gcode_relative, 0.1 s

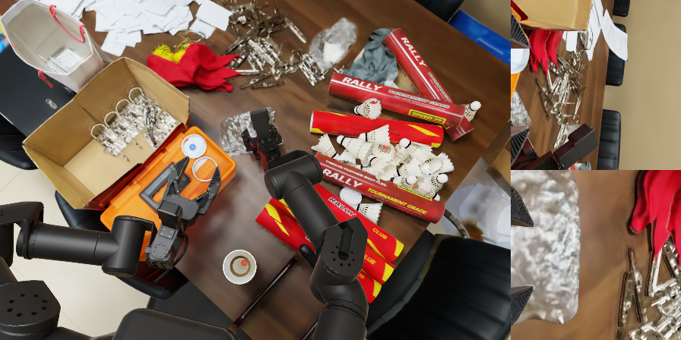R 609 53 16, 52 36 -77, 57 -82 0, 58. L 414 135 222, 97 1 -24, 1 -100 0, 75. Camera 247 -62 1169, 20 7 -98, 33 -94 0

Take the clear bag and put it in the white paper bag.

T1 G91 G1 X0.6 Y0.4 Z2.4 A0.1 B-0.1 C0.0 S44.2
T2 G91 G1 X0.0 Y0.0 Z0.0 A0.0 B0.0 C0.0 S76.7
